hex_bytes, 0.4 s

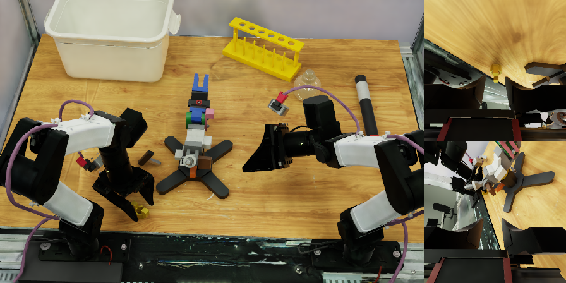R 91 1079 839, -93 34 15, 35 71 61, 42. L -172 1162 778, 10 99 -8, 60 1 80, 49. Camera 1199, 0 77 64, 100 0 0

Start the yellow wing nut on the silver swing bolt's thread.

7FE80E8007EA80180885E8018008997FD7F080B735
